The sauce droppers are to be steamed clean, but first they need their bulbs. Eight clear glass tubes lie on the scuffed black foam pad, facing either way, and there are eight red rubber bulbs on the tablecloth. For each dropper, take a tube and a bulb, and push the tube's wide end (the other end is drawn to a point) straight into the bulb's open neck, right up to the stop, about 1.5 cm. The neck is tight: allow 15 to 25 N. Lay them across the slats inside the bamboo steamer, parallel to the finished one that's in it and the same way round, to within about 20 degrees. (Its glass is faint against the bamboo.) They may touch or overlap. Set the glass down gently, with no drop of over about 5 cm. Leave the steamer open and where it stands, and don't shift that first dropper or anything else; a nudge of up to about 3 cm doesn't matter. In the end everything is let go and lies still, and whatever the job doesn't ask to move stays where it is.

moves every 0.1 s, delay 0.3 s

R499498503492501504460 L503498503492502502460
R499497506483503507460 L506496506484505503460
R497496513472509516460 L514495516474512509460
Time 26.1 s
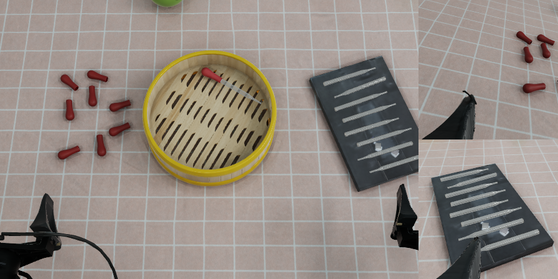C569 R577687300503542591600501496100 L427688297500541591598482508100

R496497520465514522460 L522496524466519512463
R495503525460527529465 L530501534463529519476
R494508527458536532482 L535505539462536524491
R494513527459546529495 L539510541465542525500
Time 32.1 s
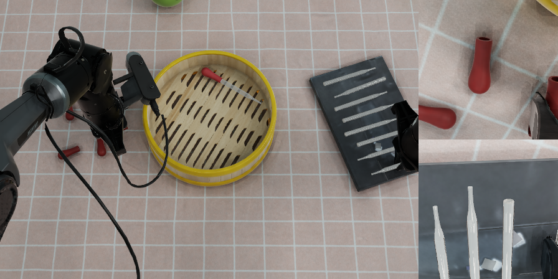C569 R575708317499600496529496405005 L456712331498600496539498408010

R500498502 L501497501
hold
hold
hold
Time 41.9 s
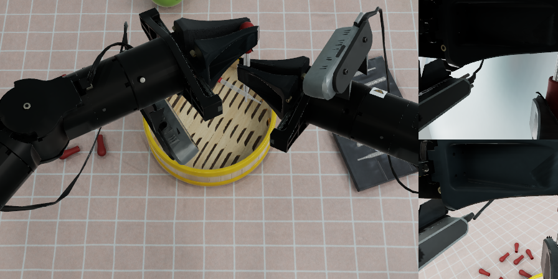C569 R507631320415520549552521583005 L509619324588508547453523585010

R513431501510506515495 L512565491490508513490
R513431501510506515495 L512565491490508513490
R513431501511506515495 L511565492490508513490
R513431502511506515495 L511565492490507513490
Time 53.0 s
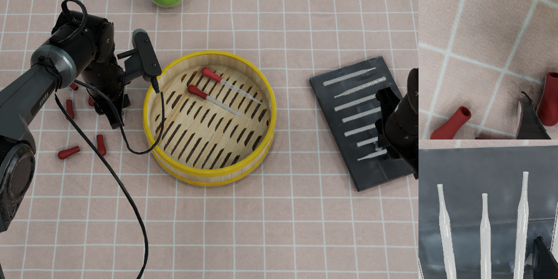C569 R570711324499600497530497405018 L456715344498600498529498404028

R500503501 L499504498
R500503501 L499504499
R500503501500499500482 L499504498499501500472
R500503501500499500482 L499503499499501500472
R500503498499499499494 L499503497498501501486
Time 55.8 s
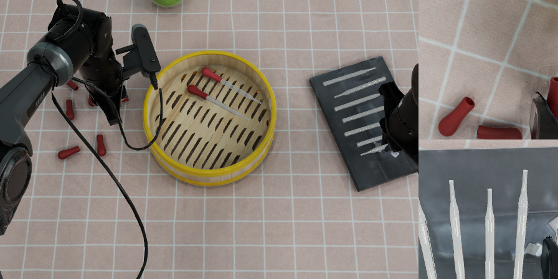C569 R570706325499600500530501405006 L456709345499600500528500404010

R478463496519479511495 L521451491505450471490
R474465496522474511495 L522454493500444466490
R473466498524472511495 L521457494497441463490
R473468500526471509495 L521460494492442461490
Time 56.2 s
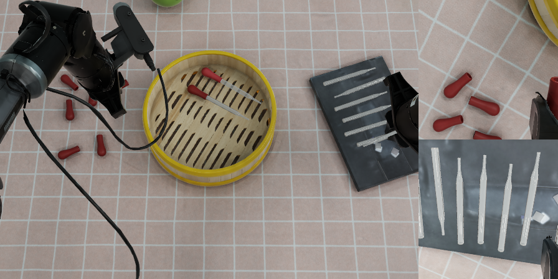C569 R567693325492598517540519410005 L460693342512599512552504415010

R472469501527471507495 L521461495489443460490
R472471502528471504495 L521462496485445459490
R472471502530472502495 L520463497482446457490
R472472502531473501495 L520463497478449455490
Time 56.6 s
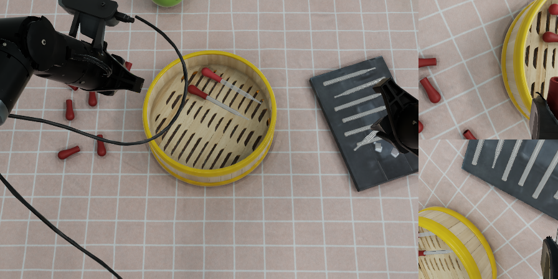C569 R557681323471589535562545436005 L468677340537589526589474462010

R472472502532473499495 L519463497476451454490
R471472502533474498495 L519463497473454453490
R470472502533475497495 L519463497471456452490
R470471501534477496495 L520463496468460451490
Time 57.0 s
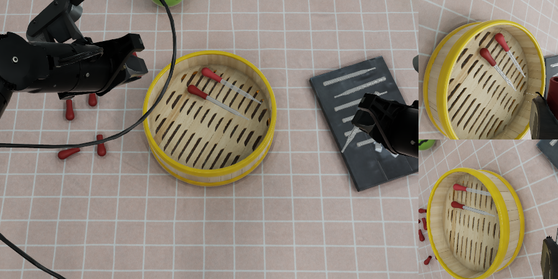C569 R548671322454574549575562477005 L475664338556574538572434522010

R470471501534478495495 L521462495466464449490
R469470501534480494495 L522461494463468449490
R468470501533481494495 L523459494462471448490
R467470501532483495495 L524457493460476448490
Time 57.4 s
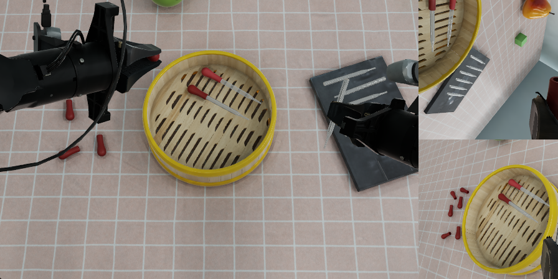C569 R536660321439555556576560524005 L481650337569554549510426567010

R466468502531484495495 L525456493459480448490
R464466503526486497495 L530450491460486450490
R462464505521487499495 L534443490462491451490
R465467506514490501495 L537441488478500465490
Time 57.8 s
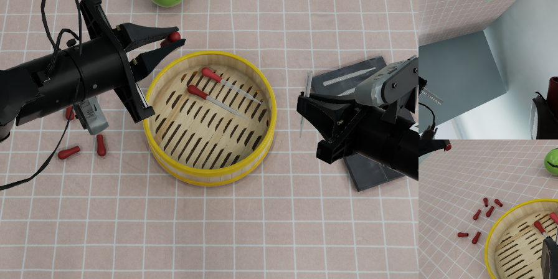C569 R524650319426537557568540562005 L489636334578532554455469584010

R468470507509492502495 L538444488492506478490
R479476509506496502495 L531472490498507491490
R487480510504499502495 L524498493496505497490
R494490509 L514510499495502500490
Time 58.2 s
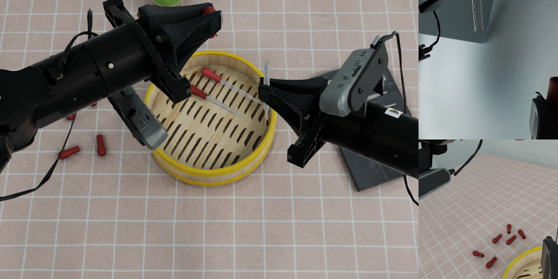C569 R511638318417525550555523580005 L501618329585510551448521583010

R497498508 L507510503496500500490
R500502508 L503507506497499500490
R500503508 L502507506
R501503507 L502507506
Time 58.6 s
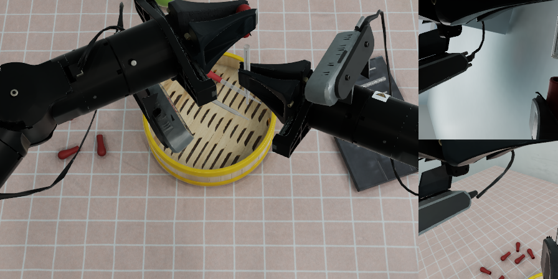C569 R507631318414520548551519584005 L508613325589507545455523586010

R501503507 L502507506
R501502506 L502505505
R500501504 L501503503
R500500502 L501502501
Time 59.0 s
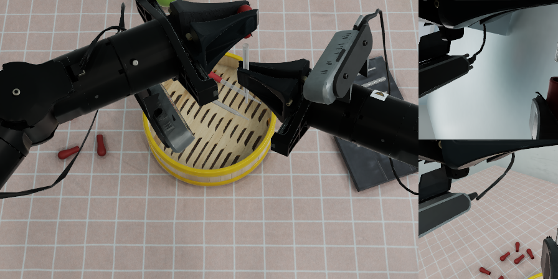C569 R507631319415521548552520583005 L508614326589507545455523586010

hold
hold
hold
hold
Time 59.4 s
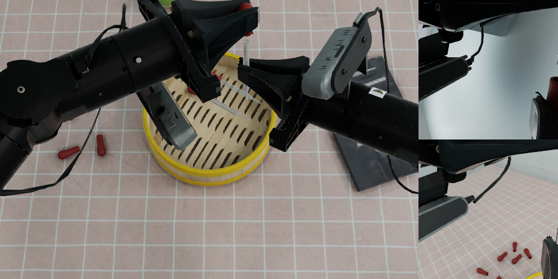C569 R507632320416521549553520582005 L508614327588507546454524585010

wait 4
L499502499
L499504498
L499506498
L499505497
L499503497
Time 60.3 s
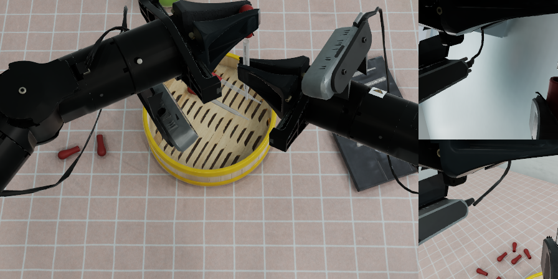C569 R507632320416521549553520582005 L509615326589508546454526585010

L498501497
L498500497
L499500496
L499500497
